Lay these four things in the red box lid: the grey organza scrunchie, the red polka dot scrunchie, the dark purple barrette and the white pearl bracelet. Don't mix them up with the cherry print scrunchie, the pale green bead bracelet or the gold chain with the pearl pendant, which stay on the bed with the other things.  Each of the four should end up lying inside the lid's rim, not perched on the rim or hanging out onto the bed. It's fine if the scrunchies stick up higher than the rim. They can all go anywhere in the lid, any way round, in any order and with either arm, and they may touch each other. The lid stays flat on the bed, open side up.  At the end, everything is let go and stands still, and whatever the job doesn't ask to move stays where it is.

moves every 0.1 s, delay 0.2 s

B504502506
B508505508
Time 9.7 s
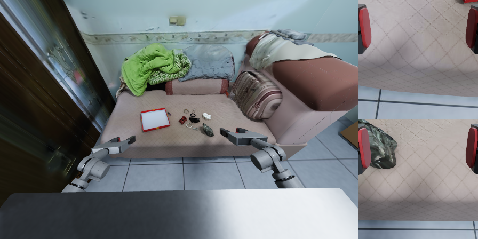C546 R598685397497563577600499504106e614634247 L393707390497565576600498506106e393636237 E500547

B512508510
B516510512
B517511513
B517511514
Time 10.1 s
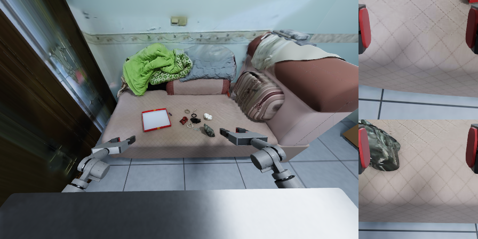C546 R598685398497563577600499504106e614634247 L392707390497565576600498506106e393636237 E500547

B517511514
B517511514
B517511514
B518511514
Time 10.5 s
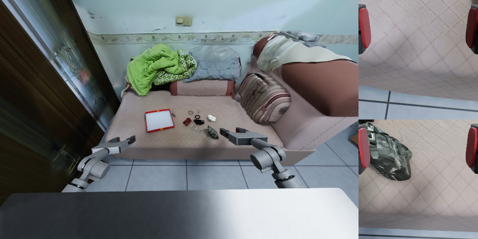C546 R601686397498563577600499503106e614635246 L395708393498565576600498504106e393637240 E500547

B518511514
B518511514
B517511514
B517511514
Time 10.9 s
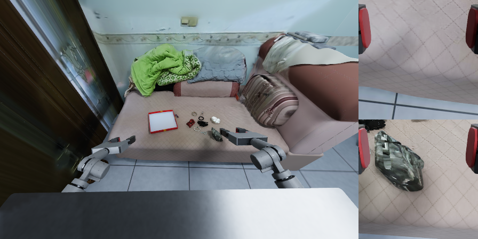C546 R596685400498563577600499504106e611634249 L391707394497565576600498505106e390636241 E500547

B517511514
B517511514
B517511514
B517511514
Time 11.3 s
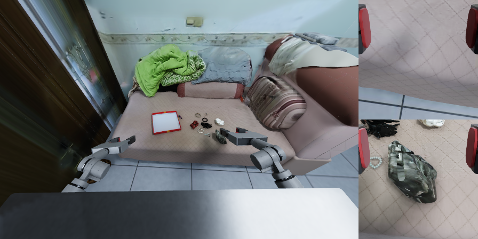C546 R598687401498563577600499504106e612636250 L392708395498565576600498505106e392638242 E500547

B518511514
B518511514
B518511514
B517511514
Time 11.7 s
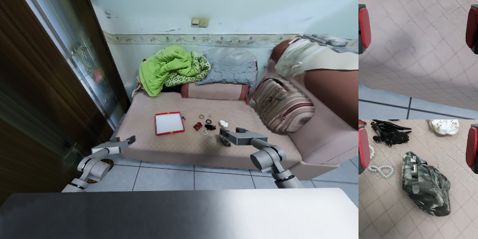C546 R597685403497563577600499504106e613634253 L392707397497565576600498506106e392636244 E500547

B517511514
B517511514
B517511514
B518511514
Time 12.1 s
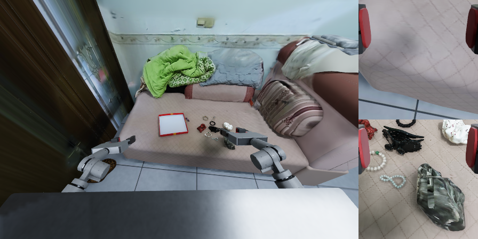C546 R593684401498563577600499504106e608634250 L388706395498565576600498505106e387635242 E500547

B518511514
B518511514
B518511514
B517511514
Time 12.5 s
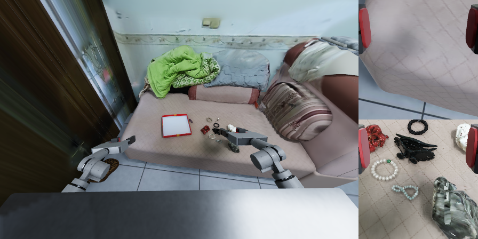C546 R595685399497563577600499504106e611634248 L390707392497565576600498506106e390636239 E500547

B517511514
B517511513
B517511514
B518511514
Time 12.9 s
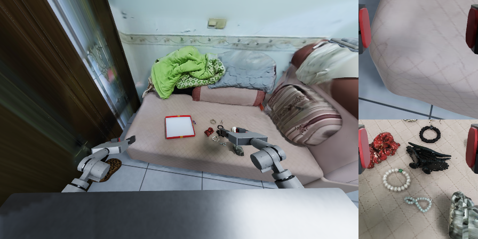C546 R597687398498563577600499503106e611636247 L391709392498565576600498505106e390638239 E500547

B518511514
B518511514
B517511514
B517511514
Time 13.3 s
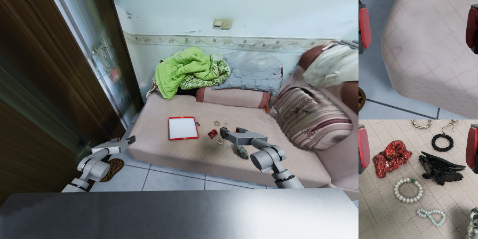C546 R599686399498563577600499503106e613635248 L394707394498565576600498505106e392637241 E500547

B517511514
B517511514
B518511514
B518511514
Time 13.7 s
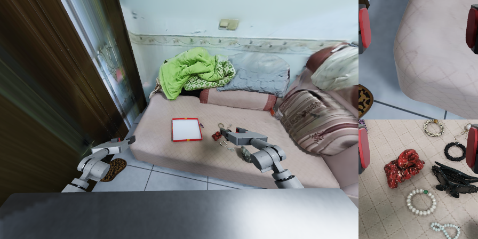C546 R596684399499563577600499502106e609633248 L391706396498565576600498504106e388635243 E500547

B518510514
B518510514
B517510514
B517511514
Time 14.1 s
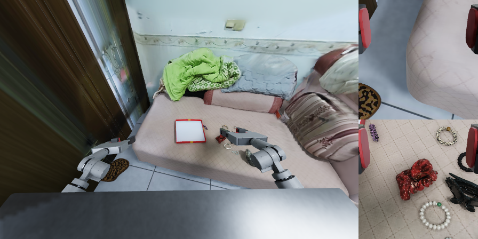C546 R598683400497563577600499504106e613632250 L392705393497565576600498506106e392634240 E500547

B517511514
B517511514
B518511514
B518511514
